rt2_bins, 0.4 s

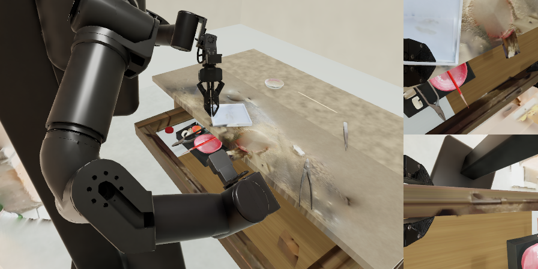R 190 -289 -78, -18 47 -86, 94 34 0, 48. L 273 72 27, -6 -46 -88, -99 12 1, 5. Camera 34 -772 603, 18 77 -61, 97 -23 0

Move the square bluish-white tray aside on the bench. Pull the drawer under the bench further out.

0 128 128 128 128 128 128 167 128 128 134 128 128 128 255
